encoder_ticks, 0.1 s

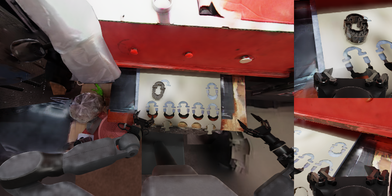R joints 84 -74 -86 116 5 -29 -79, 305 -445 157, 77 32 -55, 39 -92 1, 89. L joints -13 -23 92 -134 -94 5 -49, 339 133 74, 56 -27 -78, -33 -94 9, 89. Camera 311 128 886, 16 0 -99, -1 -100 0
3007,1203,1067,3373,2101,1721,1155,89,1896,1783,3092,519,982,2105,1487,89

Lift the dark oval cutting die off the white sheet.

3007,1203,1067,3373,2101,1721,1155,89,1662,1613,3306,558,879,1976,1444,89
